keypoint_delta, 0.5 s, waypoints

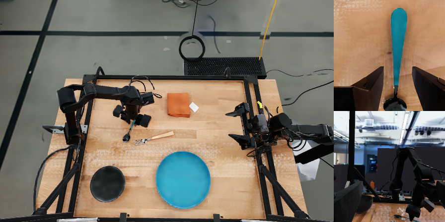R 245 761 281, -94 -33 -3, -2 -3 100, 80. L -181 1007 375, -10 97 -21, 94 2 -35, 30. Camera 1029, 0 91 41, 100 0 0

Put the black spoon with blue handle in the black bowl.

R500500500500500500500500500 L500508500471500510528501489
